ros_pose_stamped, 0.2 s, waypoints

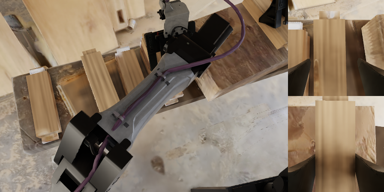R 498 -430 148, 74 20 -65, 27 -96 2, 61. L 430 -81 116, 78 9 -61, 15 -99 4, 82. Camera 96 94 660, 36 -15 -92, -19 -98 9
right_pose: {position: {x: 0.4977, y: -0.4303, z: 0.1477}, orientation: {x: -0.899, y: -0.128, z: -0.416, w: 0.050}}
right_gripper: {position: 0.0610}
left_pose: {position: {x: 0.4296, y: -0.0808, z: 0.1160}, orientation: {x: -0.895, y: -0.077, z: -0.439, w: 0.014}}
left_gripper: {position: 0.0823}

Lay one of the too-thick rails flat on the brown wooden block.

right_pose: {position: {x: 0.4975, y: -0.4311, z: 0.1119}, orientation: {x: -0.913, y: -0.121, z: -0.384, w: 0.065}}
right_gripper: {position: 0.0458}
left_pose: {position: {x: 0.4266, y: -0.0774, z: 0.0887}, orientation: {x: -0.903, y: -0.066, z: -0.422, w: 0.038}}
left_gripper: {position: 0.0826}
